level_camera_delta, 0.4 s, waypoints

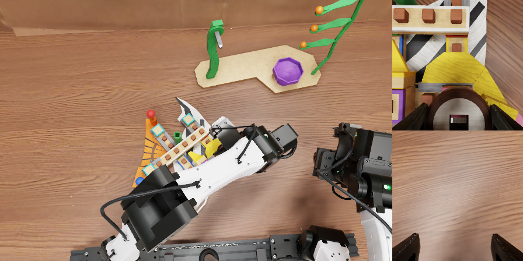R 331 715 186, 6 88 48, 99 0 -12, 60. L 80 781 226, -28 90 35, 77 -1 63, 51. Camera 888, 0 94 34, 100 0 0

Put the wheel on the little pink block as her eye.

R500497501502500500501 L495502502501499501458
